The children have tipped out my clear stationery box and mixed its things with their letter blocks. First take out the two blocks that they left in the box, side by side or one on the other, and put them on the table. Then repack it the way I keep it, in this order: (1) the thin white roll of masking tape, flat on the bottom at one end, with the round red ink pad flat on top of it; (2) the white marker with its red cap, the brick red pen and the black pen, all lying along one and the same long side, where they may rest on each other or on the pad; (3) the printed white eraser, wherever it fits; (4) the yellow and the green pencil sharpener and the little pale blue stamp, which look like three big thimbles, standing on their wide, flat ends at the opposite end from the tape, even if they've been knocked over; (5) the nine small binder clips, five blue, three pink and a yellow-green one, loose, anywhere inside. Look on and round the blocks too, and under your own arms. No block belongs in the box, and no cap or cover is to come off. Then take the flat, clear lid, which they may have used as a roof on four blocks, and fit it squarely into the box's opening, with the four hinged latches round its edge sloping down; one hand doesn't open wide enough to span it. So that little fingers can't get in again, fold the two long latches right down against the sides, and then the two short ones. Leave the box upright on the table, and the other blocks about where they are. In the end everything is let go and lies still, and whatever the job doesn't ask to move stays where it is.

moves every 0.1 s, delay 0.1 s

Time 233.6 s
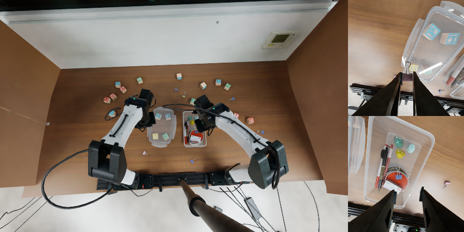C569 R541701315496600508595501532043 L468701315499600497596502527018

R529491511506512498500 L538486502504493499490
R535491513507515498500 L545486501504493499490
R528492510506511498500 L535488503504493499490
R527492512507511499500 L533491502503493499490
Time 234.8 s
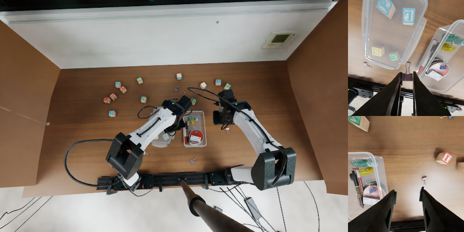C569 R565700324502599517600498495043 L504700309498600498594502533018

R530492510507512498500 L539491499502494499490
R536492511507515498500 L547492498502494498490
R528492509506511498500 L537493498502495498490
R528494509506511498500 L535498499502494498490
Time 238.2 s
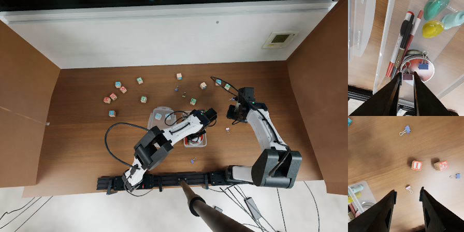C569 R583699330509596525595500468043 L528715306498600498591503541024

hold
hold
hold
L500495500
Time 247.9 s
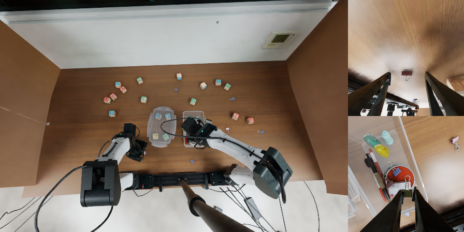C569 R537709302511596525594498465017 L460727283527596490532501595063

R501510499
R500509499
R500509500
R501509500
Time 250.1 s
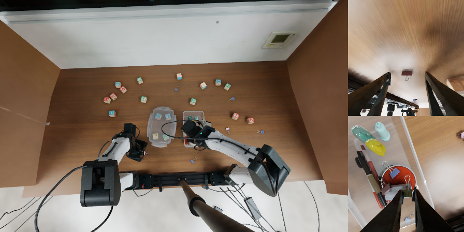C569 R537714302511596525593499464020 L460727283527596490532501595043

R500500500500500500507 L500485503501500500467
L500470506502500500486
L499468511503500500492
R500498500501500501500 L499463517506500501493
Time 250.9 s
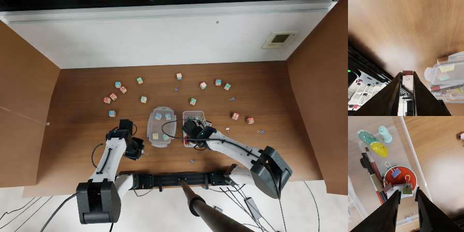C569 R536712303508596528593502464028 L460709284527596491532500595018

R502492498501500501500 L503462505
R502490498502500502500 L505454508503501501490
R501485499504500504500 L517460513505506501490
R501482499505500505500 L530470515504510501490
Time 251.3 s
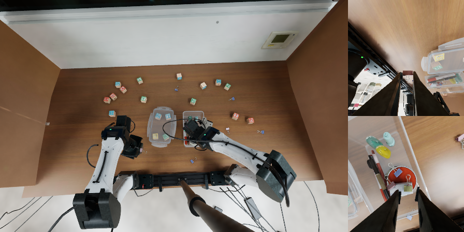C569 R536709303505595531593507464028 L462698284527596491534500594018

R502481498505500505500 L535477513502511500490
R507480502502498502500 L538485512500510501490
R512480505499496500500 L540491513500510501490
R513476511497494499500 L542494514500511501490
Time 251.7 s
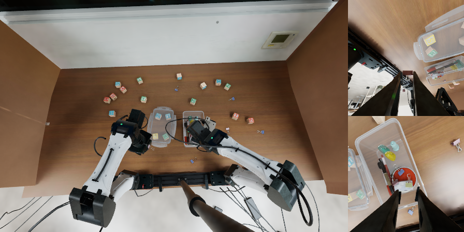C569 R539703302502594534593511464028 L474693287524596488549499587018

R504477512499494501500 L530495513501507500490
R509485515498490502519 L531495513501508500490
R520494514494487500519 L536495513501510500490
R530497516492484498510 L544495515502513500490
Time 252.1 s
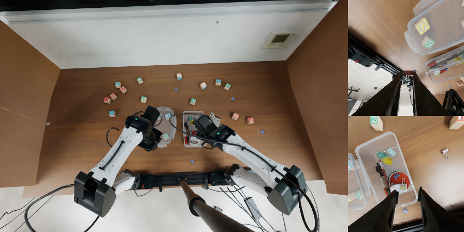C569 R544699305502594533594509466041 L483693289523596485557499582018

R516497511494484499500 L531496511501509501490
R515498512494482500500 L531496511501509501490
R520499514492481500500 L536496513501511500490
R529501517491481499500 L543497513501514500490
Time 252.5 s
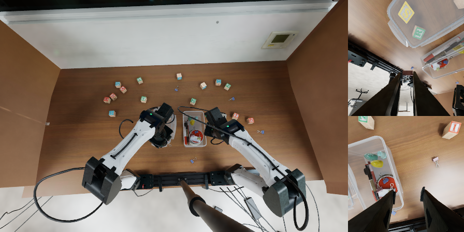C569 R554700309503596526597504475046 L494693292520596482567499574018

R529503518491478499500 L545497512501515500490
R528503518491477500500 L546497512501516500490
R529503518491477501500 L546497512501517499490
R530505519491477502500 L545499511500518499490
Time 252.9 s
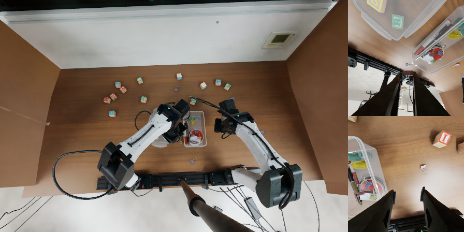C569 R566702313504599517599498488046 L508692296518596480577499564018

R530506519491476502500 L545499511500519499490
R530508519492477502500 L546500510500519499490
R523518515493479503500 L539511508500516498490
R517529510494483504500 L531522507500513498490
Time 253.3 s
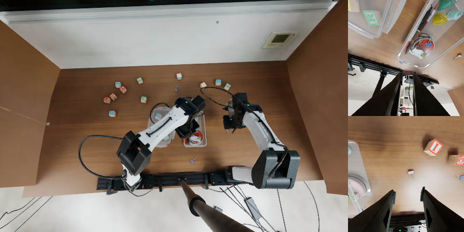C569 R579706318504600505600495507046 L523693301514596477587499549018

R513535508494486504500 L524529505500511499490
R509532502494489504500 L522523504500509499490
R503532496494492504500 L515522500500507499490
R499529496496495505500 L510521500500505499490
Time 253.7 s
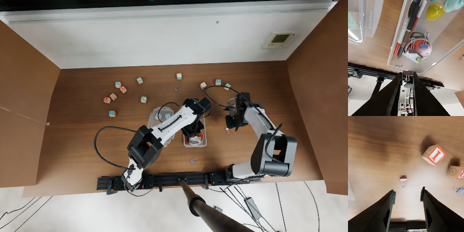C569 R584715321504600503598496517046 L528702302513596475590499543018

R497528496497497505500 L505523497499504500490
R497525495497498505500 L499527492497503503490
R496522495497499505500 L499526492496503503490
R497519495497499505500 L499522493497503503490
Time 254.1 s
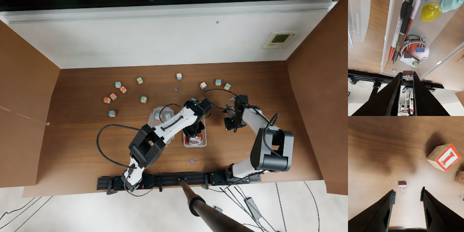C569 R584720321504600503598496519046 L529706303514596477591497542018

R497517495496499505500 L500520493497503502490
R497516495496499505500 L500519493497503502490
R496516496497500504500 L500519493497503502490
R496516496497500504500 L500519493497503502490
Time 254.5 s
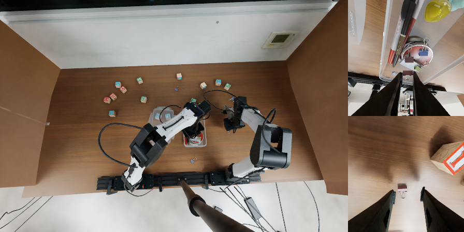C569 R584724321504600503598496520046 L529709303513596476591498542018

R496514495497500504500 L500516493497503502490
R497511495497500504500 L500513493497503502490
R497509496497500504500 L501511494498503502490
R497508496497500504500 L501511494498503502490
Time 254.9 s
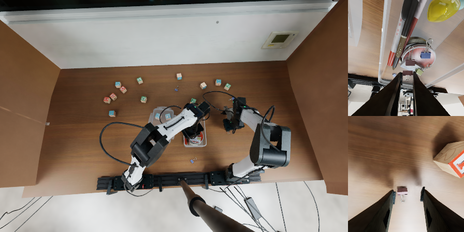C569 R584725321504600502598496520046 L528712302513596476591499542018

R497508496498500504500 L501509495498502502490
R496507497498500504500 L501505496
R497506497498500504500
R498504498498500503500
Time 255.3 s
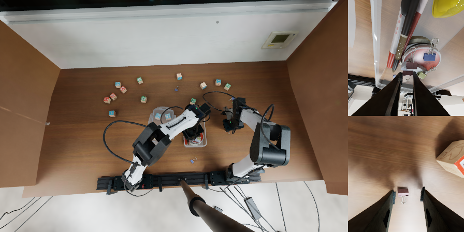C569 R583727321502600501598497520046 L528714301511596474591501540018

R499502499
hold
hold
hold
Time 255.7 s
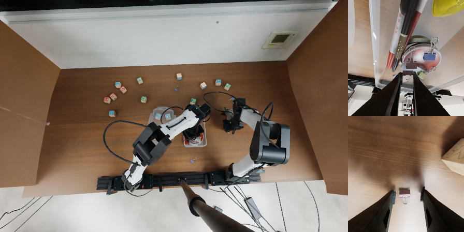C569 R583728320500600500598500520046 L529714301511596474592501540018

hold
hold
R500499501500500500463 L500499500500500499514
R500499501500500500463 L500499500500500500510
R501499502501500499483 L499496500500500499507
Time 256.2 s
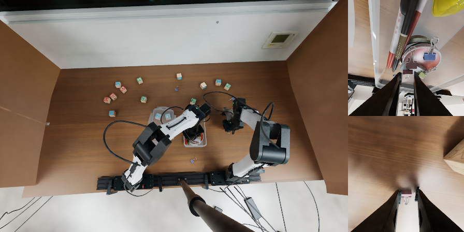C569 R582728320499600500598501520022 L529714301511596474592501540025

R502499501501500499493 L499492500
R502499501501500499492 L500486500502500498500
R502499501501500499492 L500480501503500496500
R502499501 L500466506505501495500
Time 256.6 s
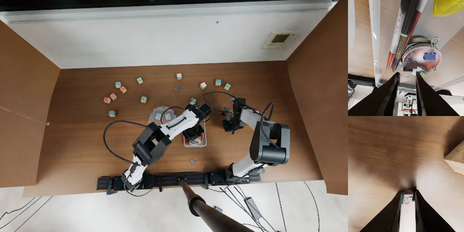C569 R582728320498600500598502520018 L528714301510596474592501540028

R502499501 L501453512506501495500
R502499501 L504448517508501494500
R502499501 L504455533513504491517
L496464543516507492517
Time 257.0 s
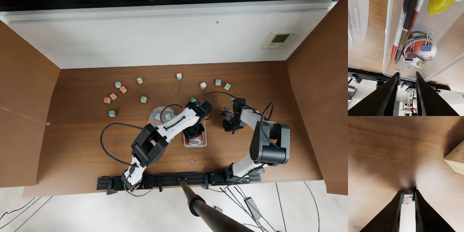C569 R582728320498600500598502520018 L529706301511596474592500538032

L490470550517509493509
L487475553519511495500
L487480553519512496500
L486485553519513497500
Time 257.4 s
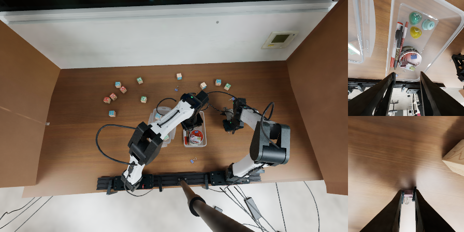C569 R583728320499600500598501520018 L526700315515598486595489529045

R500488502 L487488556520513497500
R500476505501500500490 L486491556519513499500
R500465510503500500490 L485494553518513501500
R500456516506500500490 L485495553518513501500
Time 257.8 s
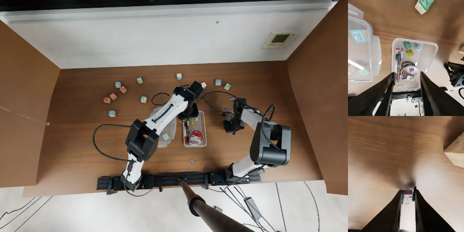C569 R583723319500600497598501520018 L522699330519598500597482515045

R500452513505500500490 L485494553518513502500
R499451509504500500490 L484492554518513502500
R492452508505500501490 L484492554518513502500
R485454508505501501490 L484492554518513503500
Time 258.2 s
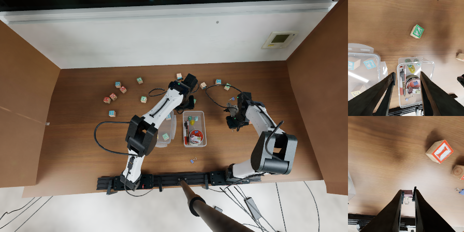C569 R583709319500600498598500520018 L518699344520597513598480501045

R480456507504502501490 L484491553518512503500
R468471503503504501490 L484491552518512504500
R460484499502506501490 L483491551517511504500
R455493493500508502490 L483491551517511505500
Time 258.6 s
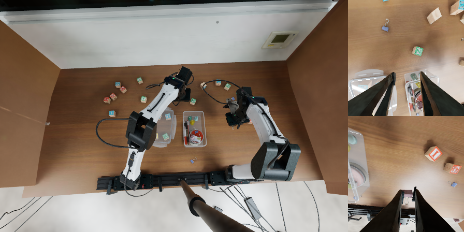C569 R577700319501600500598499520018 L515699357521595523598482488045

R468496494499509502490 L486491538513508504500
R468496495500510502490 L486491538514508504500
R462495496500510502490 L486490543515508504500
R453493497501510502490 L484489550517509505500
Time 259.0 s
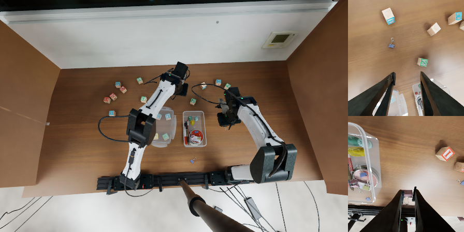C569 R565699318500600501599499515018 L512699369522592534596486475045

R466493499501509502490 L485491538513507505500
R466493500501510502490 L485498536513507505500
R462494499501510502490 L487502539514507505500
R453495497500510502490 L485506544515507505500
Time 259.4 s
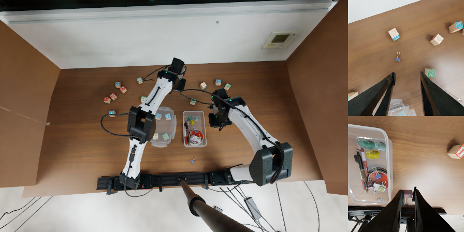C569 R553698317500600502600500510018 L510700380522588543594493466045

R466497498499509502490 L484505533510505505500
R471507496498509501490 L486514520506502504500
R471515495497509500490 L491520513505501503500
R466521493497508500490 L492531507503500503500
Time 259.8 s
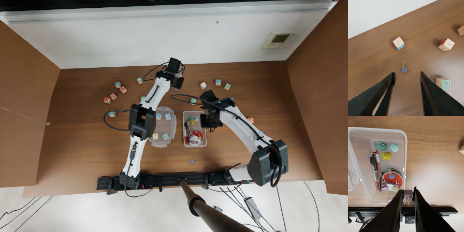C569 R543699316499600503600501504018 L508705388523584549592498461045

R473520492496507500490 L490535500499500504500
R485523492496506500490 L489535501498499503500
R493526492496505499490 L490531503499499503500
R496528491495503499490 L491528503
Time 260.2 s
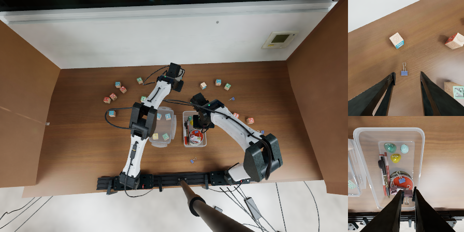C569 R537705316499600504600501499018 L507716387522585548592498460045

R496526491495501499490 L490525503
R497522492496501499490 L490522503
R497519492496501499490 L490518503
R497517491496500499490 L490515503
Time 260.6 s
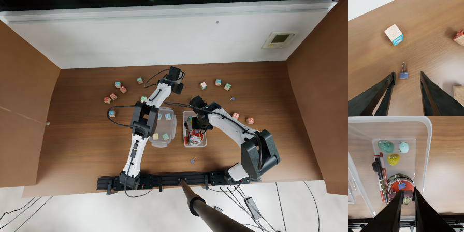C569 R537710316499600503600501498018 L507722387522585547591499460045

R496516491496500499490 L490514503
R496515491496500499490 L490514504
R497513492496500499490 L490512503
R497511492496500499490 L490512503
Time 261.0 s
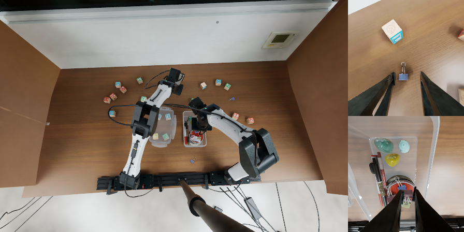C569 R537712315499600503600501498018 L507724387522585547591499460045

R497509492496500499490 L490511503
R497509492496500499490 L490509504
R497508492496500499490 L490507503
R497508492496500499490 L490506503
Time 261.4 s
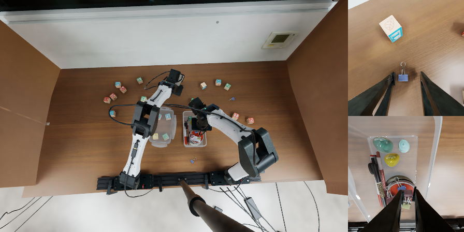C569 R537713315499600502600501498018 L507726387522585547591499460045

R498506494 L490505504
R499504496 L490505504
R499502497 L491504503
R499501498 L494503502
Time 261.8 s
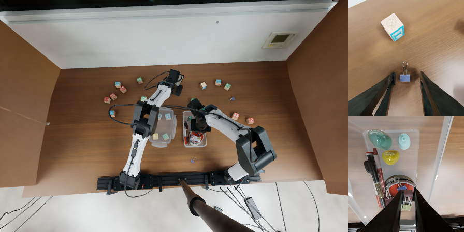C569 R537715314501600500600500498018 L506727387521585547592499460045

R499500498 L498501501
hold
hold
hold
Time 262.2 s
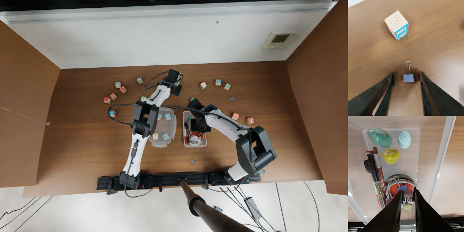C569 R536715314500600500600500498018 L505727387520586548592500461045

hold
R500500500500500500514 L500500500501500500465
R500500500500500500510 L500500500501500500465
R500496499501500500507 L500501499500500500483
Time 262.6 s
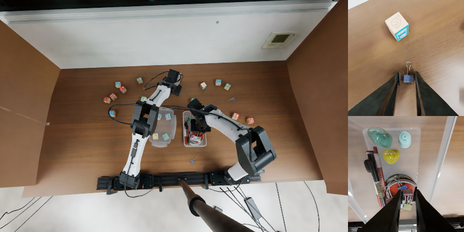C569 R536715314500600500600500498028 L505727388520585549592501461018

R501493499 L500501498499500500493
R501486500503500502500 L500501498499500500493
R500480502506500503500 L500501498499500500493
R499469504510500506500 L500501498
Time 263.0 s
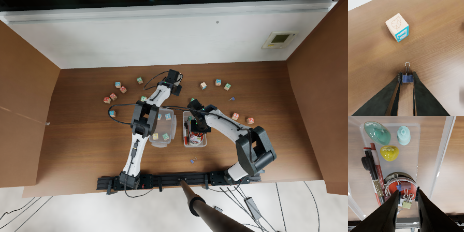C569 R537714312500600499600500498028 L505727388520585549592501461018

R498463505512500507500 L500501498
R504460512510504506500 L500501498
R509460520507508504500
R507466523506508504500
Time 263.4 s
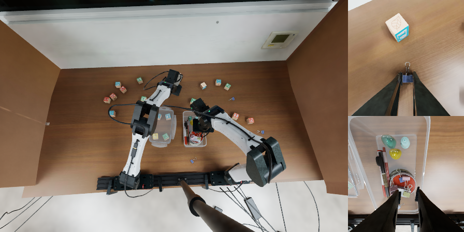C569 R538705312497600504600503496028 L505727388520585549592501461018

R511474533507512505532 L501486500500500499490
R519484532504514504532 L502471502501500499490
R523488533503516503516 L503458505503500499490
R523493533502516502500 L504444509505500498490
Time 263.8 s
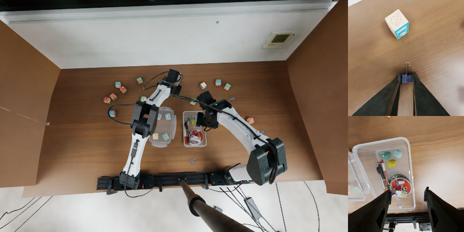C569 R544701320495600507598506482059 L504727386518588544592500461018

R522495532502515502500 L505431512507500497490
R523496532502516502500 L507417516511500496490
R515494525503511502500 L509422521514500494490
R507492518503506501500 L508432520514500494490
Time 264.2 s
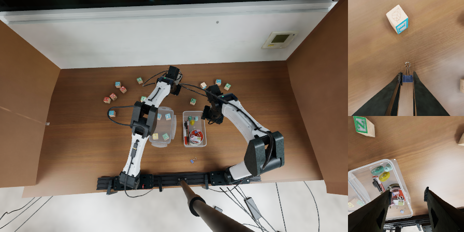C569 R551703326496600505594506467059 L503720384517590541592500461018

R504491515504504501500 L507442517512500495490
R512492522504509501500 L510443502509501496490
R521495529503514501500 L514436491508503496490
R526497534502517501500 L516431484508504496490
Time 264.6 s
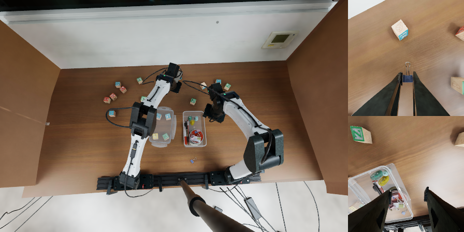C569 R554703330496600506592506461059 L503715383517590541592500461018

R527497533502517501500 L521439475509505496490
R526496532502516501500 L523454468508506496490
R526496532502516501500 L522467464507506497490
R520495526503513501500 L516472476506504497490
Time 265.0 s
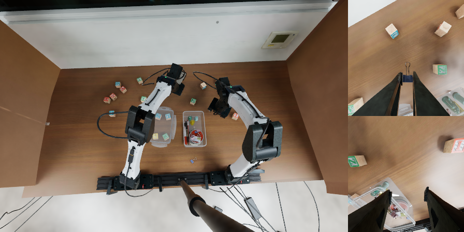C569 R561705336497600504585505448059 L508706373520589541590500456018

R520496526503513501500 L515470477507504496490
R522495528503514500500 L516468475508504496490
R527496532503516500500 L517468468507504496490
R523496525502513500500 L518467477507504495490
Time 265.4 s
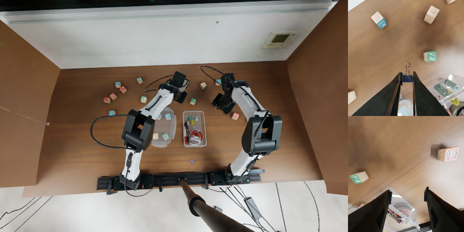C569 R568706344497600504576505435059 L512707360522590538587501450018

R523496525502514500500 L518468477507503495490
R524496527502514499500 L518471474507503495490
R528497531503516499500 L518472468507504495490
R524497524503513499500 L518471477507503494490
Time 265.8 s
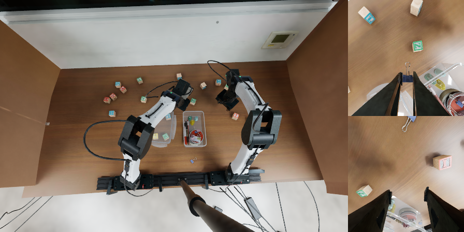C569 R573707349497600502568504427059 L515706350523590537584501446018

R525497524503514499500 L517471477507503494490
R527497526502515498500 L517473475507503494490
R531498530502517498500 L517474468506503495490
R527498524502514498500 L518473476506502495490
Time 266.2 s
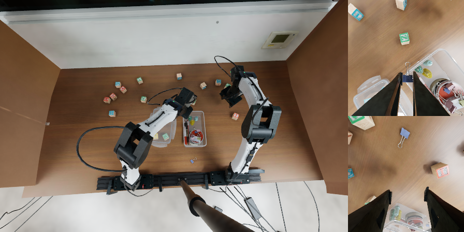C569 R580709355497600501556503417059 L520706337526590536580501440018

R527497523503514498500 L518473477506502494490
R528497525503515498500 L518475474506502494490
R532498529502517497500 L518477468506503494490
R528499523502514497500 L518476476506502493490
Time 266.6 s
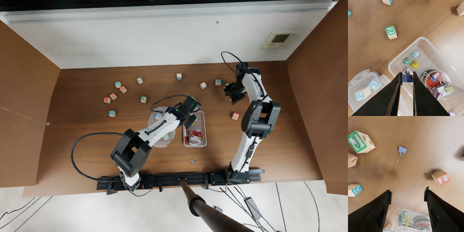C569 R585709361497600501546502411059 L523705328528590535577501436018

R528505523502514497500 L517481478506502493490
R530509524502515497500 L517488476506502493490
R534513526502516497500 L516493472505502494490
R529510518501513497500 L515489479504501494490
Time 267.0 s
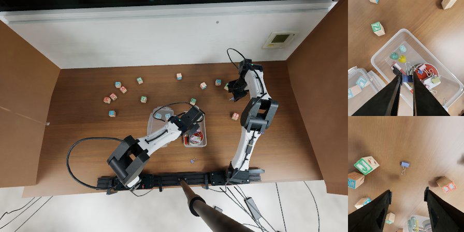C569 R592714368497600500532501405059 L528707315531589534572501431018

R521513511501509496500 L511492493504499494490
R515513509502506496500 L509495503505498493490
R514515507502505496500 L507499504505498494490
R513518503500504497500 L506502503503498496490
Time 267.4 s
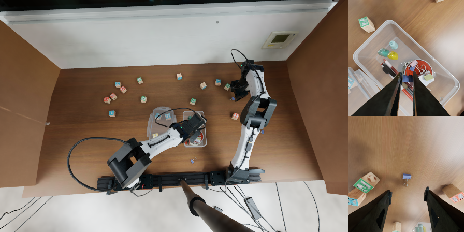C569 R595718371498600502525502403059 L529710312533588535572501430018

R512519499499503497500 L506502504503498496490
R511518499499503497500 L507502504502498496490
R511515499499502497500 L506503503502499497490
R511514499499502497500 L507502503502499497490
